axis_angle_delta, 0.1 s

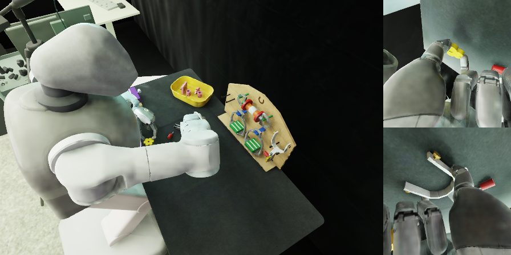R 445 43 17, -1 -1 -100, -84 -55 1, 70, tips -59 -57 202, -58 -142 201, -27 -79 96, -7 -82 91, 12 -87 82. L 228 115 44, -23 -54 -81, 94 -33 -5, 30, tips -51 75 195, -51 116 195, -26 79 97, -7 82 92, 11 86 82. Camera 86 -554 926, 32 54 -78, 86 -51 0

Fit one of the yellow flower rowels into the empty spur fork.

right position: 0.0 0.0 0.0; rotation: -0.66 0.74 -0.16 0.1; gripper: 2.7; thumb: 0.0 0.0 0.0; index: 0.0 0.0 0.0
left position: -0.4 -0.9 0.8; rotation: -0.58 0.69 0.43 7.0; gripper: 0.0; index: 0.0 0.0 0.0; middle: 0.0 0.0 0.0; little: 0.0 0.0 0.0
